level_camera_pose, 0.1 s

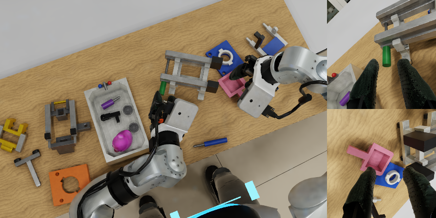R 167 830 288, -38 91 14, -83 -41 39, 33. L 2 843 249, -8 44 90, 85 50 -17, 22. Camera 951, 0 97 26, 100 0 0
R542707322462591514417459539033 L500711312492544590585550483022

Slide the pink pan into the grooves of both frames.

R543709321468594515409465522033 L500711312492544590585550483023
